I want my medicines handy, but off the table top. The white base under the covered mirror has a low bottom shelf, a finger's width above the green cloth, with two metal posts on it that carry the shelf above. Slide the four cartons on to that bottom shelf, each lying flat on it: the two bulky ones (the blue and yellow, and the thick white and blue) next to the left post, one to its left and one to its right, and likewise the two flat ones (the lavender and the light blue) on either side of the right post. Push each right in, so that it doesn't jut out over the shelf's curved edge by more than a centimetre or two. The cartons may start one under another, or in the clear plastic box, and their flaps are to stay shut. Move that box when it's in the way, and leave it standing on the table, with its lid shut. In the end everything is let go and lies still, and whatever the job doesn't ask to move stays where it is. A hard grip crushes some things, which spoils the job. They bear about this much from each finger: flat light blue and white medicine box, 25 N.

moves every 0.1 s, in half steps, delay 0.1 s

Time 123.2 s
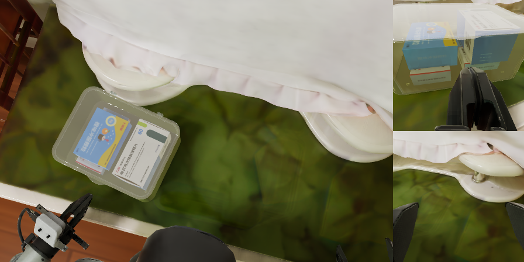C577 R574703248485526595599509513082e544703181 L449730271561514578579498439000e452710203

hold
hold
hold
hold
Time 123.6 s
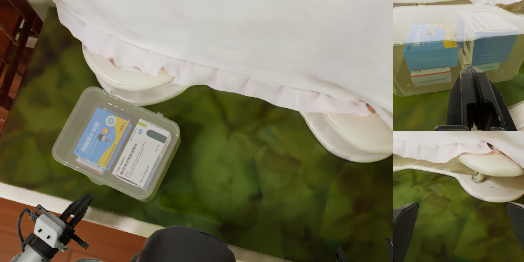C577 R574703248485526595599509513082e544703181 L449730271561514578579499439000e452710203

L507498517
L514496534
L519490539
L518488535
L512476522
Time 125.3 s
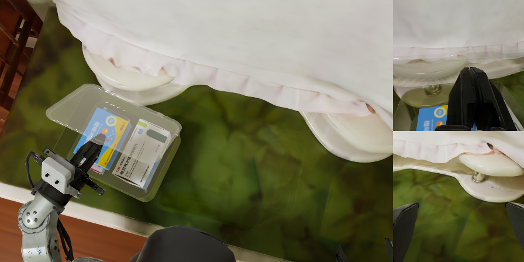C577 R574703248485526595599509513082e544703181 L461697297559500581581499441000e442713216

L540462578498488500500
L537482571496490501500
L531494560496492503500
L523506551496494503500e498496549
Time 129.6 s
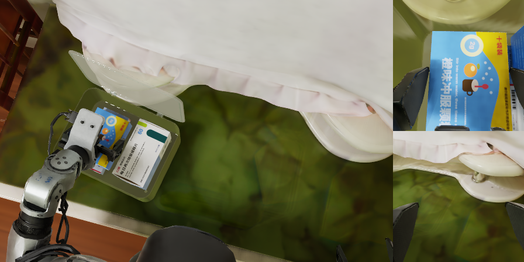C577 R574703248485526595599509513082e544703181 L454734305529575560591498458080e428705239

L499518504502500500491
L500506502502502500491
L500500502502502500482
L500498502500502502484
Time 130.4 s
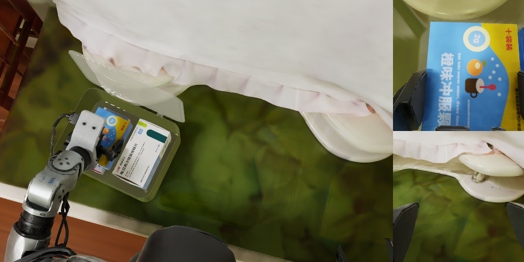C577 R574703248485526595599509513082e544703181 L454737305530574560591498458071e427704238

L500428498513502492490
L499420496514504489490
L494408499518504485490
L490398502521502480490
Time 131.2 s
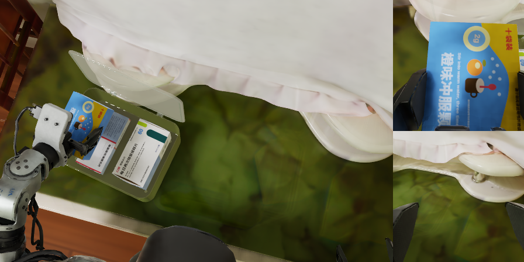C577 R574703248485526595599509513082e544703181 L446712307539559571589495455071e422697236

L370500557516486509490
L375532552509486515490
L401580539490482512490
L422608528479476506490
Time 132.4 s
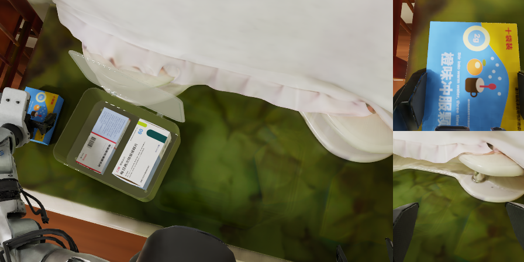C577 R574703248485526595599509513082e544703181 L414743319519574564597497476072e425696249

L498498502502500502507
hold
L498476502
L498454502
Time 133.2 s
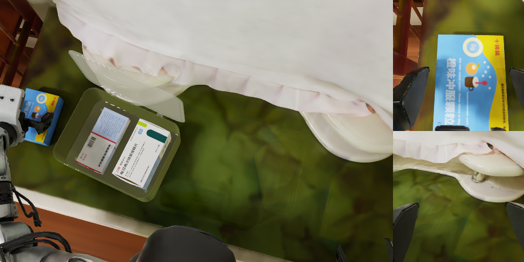C577 R574703248485526595599509513082e544703181 L414735318517574565597499476080e423694246

L566428497532500484500e506538454
L576428495534504486500e515544459
L585440485528510495495
L588452479521516503495
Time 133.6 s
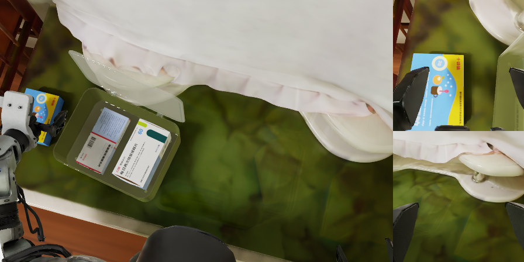C577 R574703248485526595599509513082e544703181 L425726316524562575596494474080e424699239

L608470467511520504500
L617484460503522504500
L619494451497522505500
L619504449490520504500
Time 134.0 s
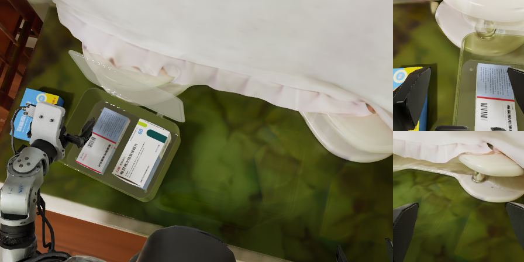C577 R574703248485526595599509513082e544703181 L443720311531557576593498464076e427704235

L612508446489516504500
L604512445487512504500
L594516443485508507500
L585516443483506509500
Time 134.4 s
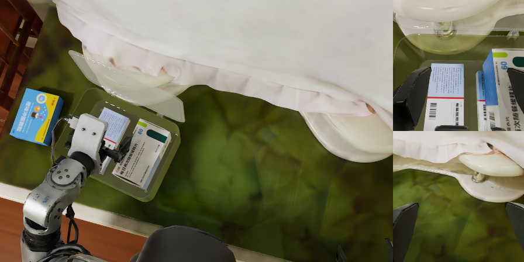C577 R574703248485526595599509513082e544703181 L462720304534560572591498458076e434710239

L576514444483506507500
L567508454486504500500
L544506470489502498500
L525504481493502497500e486488500
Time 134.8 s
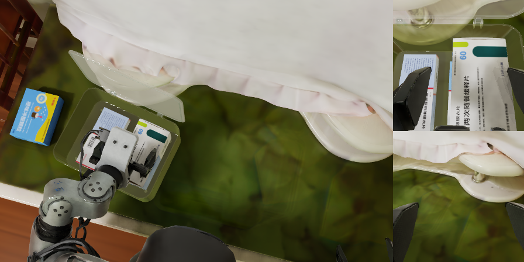C577 R574703248485526595599509513082e544703181 L473721297531567568591500458076e435711243

L511502492e487490498
L507502495
L508502497
L504502497
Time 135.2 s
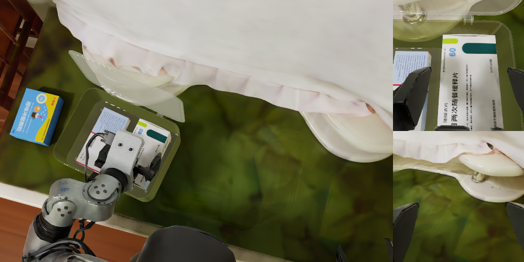C577 R574703248485526595599509513082e544703181 L475722295532568566591499458076e434709243

hold
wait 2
L505510507
L506520513
L504526513
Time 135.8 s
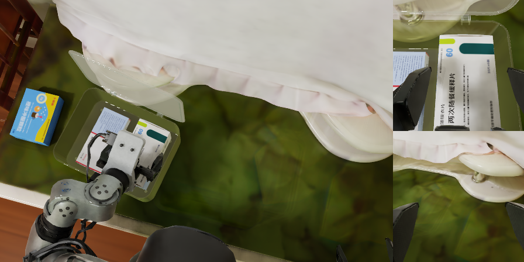C577 R574703248485526595599509513082e544703181 L476723296533567566590498457076e434710243

L497528509e492498489
L497528505e483490485
L499524504
L505520505
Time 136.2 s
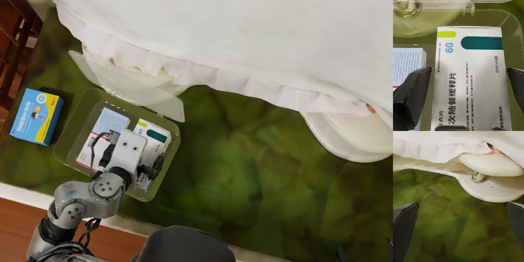C577 R574703248485526595599509513082e544703181 L476728296532569565590499457076e435711240

L501522504
L502516500500502500491
L504508497500502500491
L504502497500502500482
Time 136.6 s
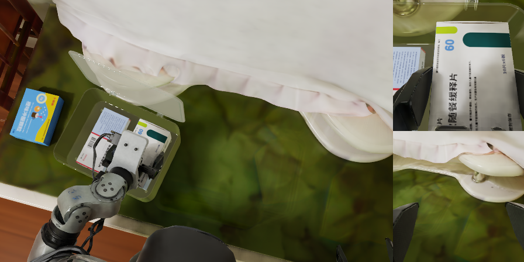C577 R574703248485526595599509513082e544703181 L476731297532568566591499458070e435711238

L500502498500500500482e492494501
L500502498498500500486e492492501
L502502498498500500488
L494482501500500498491
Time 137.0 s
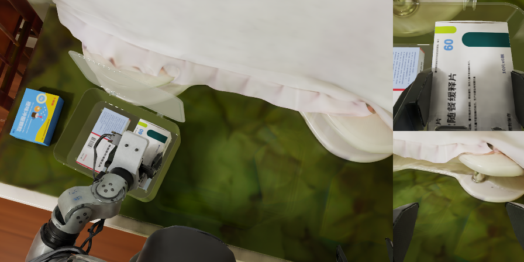C577 R574703248485526595599509513082e544703181 L476731297532568566590499457063e434711238

L488460502503502495491
L475442508508502488491
L468434512515502483490
L450424519523500478490
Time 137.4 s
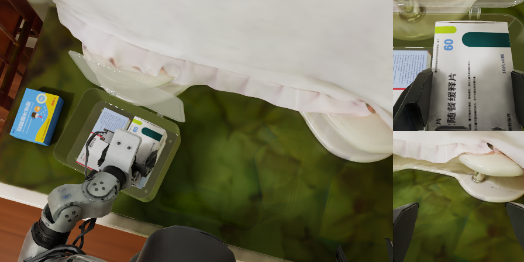C577 R574703248485526595599509513082e544703181 L473726297535566567590496457063e431708238

L440410529530498475490
L418402541538498483490
L406402545541502491490
L387416548535504502490
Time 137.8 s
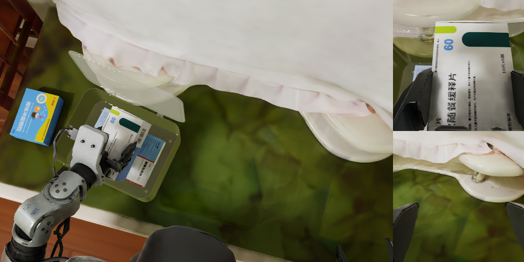C577 R574703248485526595599509513082e544703181 L463713300544551574588490454063e426704231

L377428552528504509490
L363452554515498514490
L353472556504492513490
L356510557494482515490
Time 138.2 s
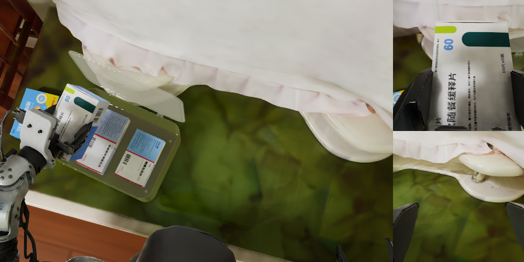C577 R574703248485526595599509513082e544703181 L443704308545545577587498451063e421696230

L362540558489472516490
L391576551476468512490
L410594544467466510490
L438588529467474508490
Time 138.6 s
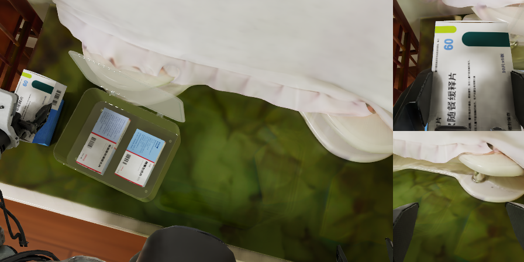C577 R574703248485526595599509513082e544703181 L422713318530556578594498465063e419691238

L454574516471482509490
L473554507483492509490
L480540503495496507490
L487518504501498506519
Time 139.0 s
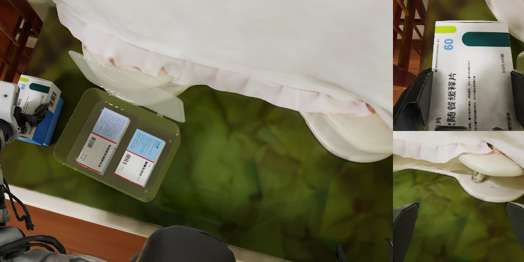C577 R574703248485526595599509513082e544703181 L416727320522568570597496474063e421691245

L489502504503498506519
L490500500501498504512
L490492504
L493466505
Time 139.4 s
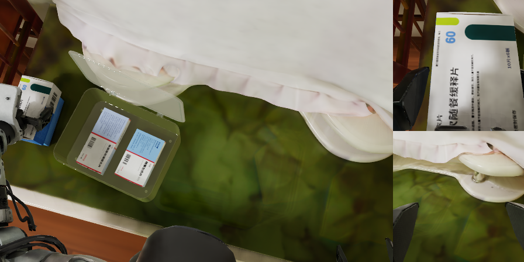C577 R574703248485526595599509513082e544703181 L416730320521569569597496475080e421691245

L490446504
L500438500
L510432500
L539452491504506499500
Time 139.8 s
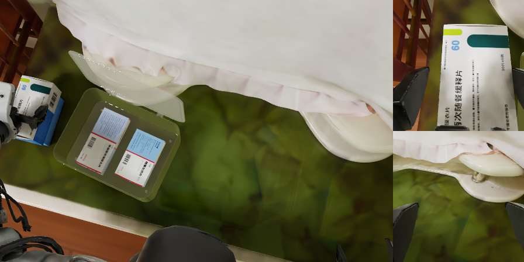C577 R574703248485526595599509513082e544703181 L415724319519569570597498475080e420689244

L566468485504510499500
L603480474504516499500e509536480
L622486465504518499500e516550485
L629488459502520502500
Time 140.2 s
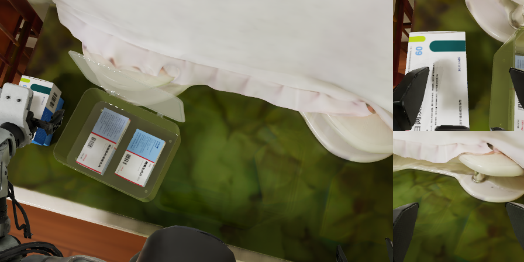C577 R574703248485526595599509513082e544703181 L428721315524569568595497469080e420692241

L627488458503520504500
L605510462497516505496
L581534466491514506500
L547568478482510511491e507510503
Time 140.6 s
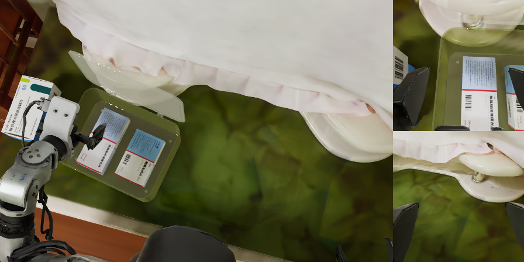C577 R574703248485526595599509513082e544703181 L448721309531569566592498460078e425700241

L526590487478506512492e500500502
L511582494479502510500
L504568499485500507500
L496536503493500505500
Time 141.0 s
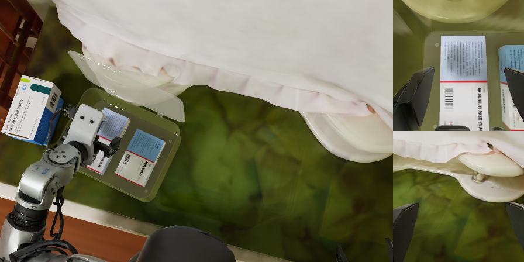C577 R574703248485526595599509513082e544703181 L454735306529578555590497457070e426702242

L496516503
L499502504
L497498505
L497496505
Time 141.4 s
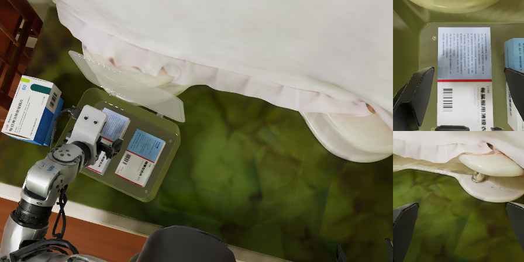C577 R574703248485526595599509513082e544703181 L454738305528580553590497456070e427702243

L497496505
L497496505
L497496505
hold
hold
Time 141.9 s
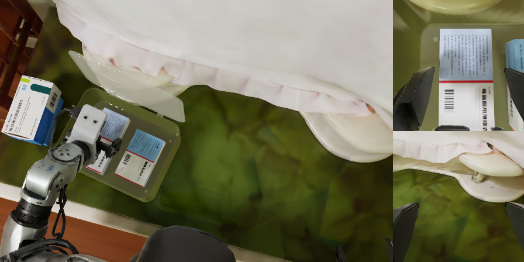C577 R574703248485526595599509513082e544703181 L453738306528580553590498457070e427702243

hold
L498512500495498505500
L496524503487498508500
L497536496483498509500
L496542490481498507500
L499538492485500507500
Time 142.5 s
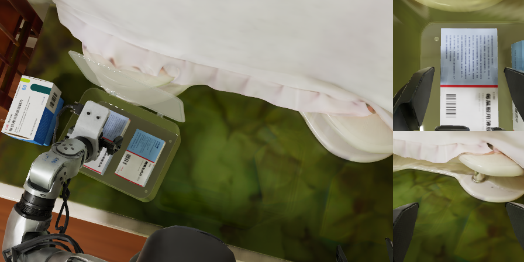C577 R574703248485526595599509513082e544703181 L453741307524583550591499458070e428702246

L501536492485500505500
L501526492490500504494
L501514494494500501494
L503506495498502500488e494492501
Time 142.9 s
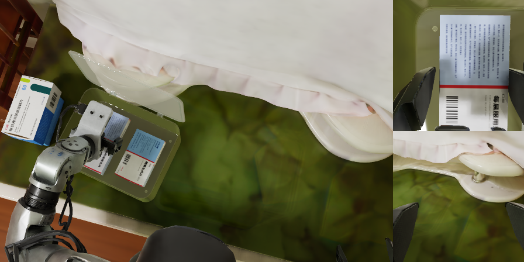C577 R574703248485526595599509513082e544703181 L452745307521587545591499458066e429702248

L503506495498502500488e494492501
L507504495498500498488
L509504494497500496488
L509482494507502493488
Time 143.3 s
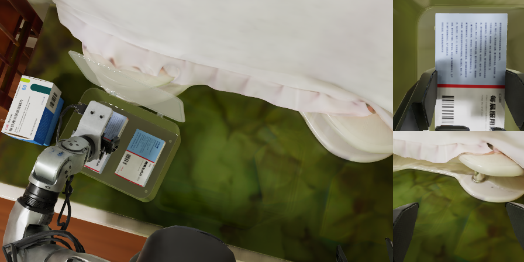C577 R574703248485526595599509513082e544703181 L452746307520587545591500458057e428701248

L511458496517502491494
L516436499531502489490
L520422509538502487494
Re501492492 L523416504545500480494
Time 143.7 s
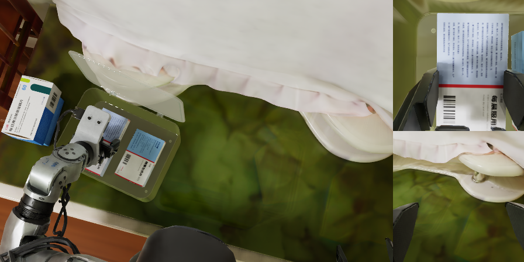C577 R574703248485526595599509513082e544703181 L453740305525582552591499457055e427702243

Re501492492 L525412504549498475494
L533406500549498469504
L539398501553500465500
L551396487543516466500
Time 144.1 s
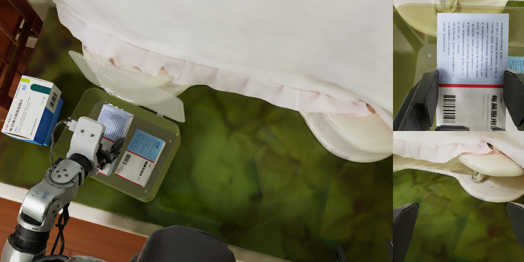C577 R574703248485526595599509513082e544702180 L459727304536561570591494458055e426704232

L561398477536532472500
L579410462522556484500
L591426450513572494500
R473514511495484495500 L600448442506580501500
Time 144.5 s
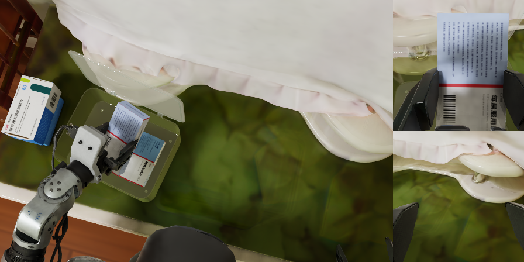C577 R574702248485526595599509513082e545702180 L470711299560541568577491437055e426703229

R447526523490466490500 L606462441504580501500
R413542539483444483500 L613480440503580504500
R391552549480430479500 L615496440501578506500
R379558553478424477494 L615520440502578512500
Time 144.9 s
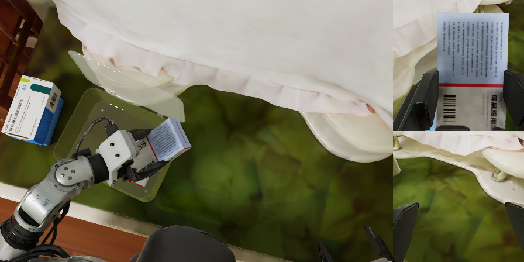C577 R564707253466534588594505535082e548702182 L490702289586539533537496407055e423697242

R377562552478422475494 L613542440503576520500
R382560547478426477494e573490571 L600580444501574530500
R389558541478432479500e566490586 L587612449497572539500
R416550531481450485500 L564632461500564545500
